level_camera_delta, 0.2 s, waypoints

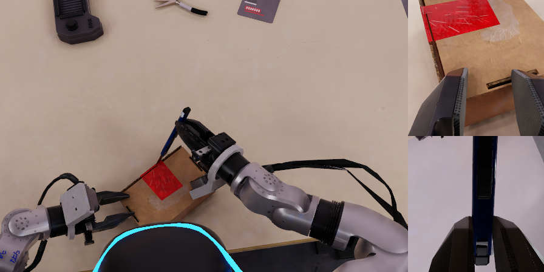R -40 636 299, -69 10 71, -64 -54 -55, 13. L -145 727 185, 87 39 31, 33 2 -94, 29. Camera 791, -1 92 40, 100 1 0

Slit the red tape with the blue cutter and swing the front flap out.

R508500507500501499487 L498509496496500502501
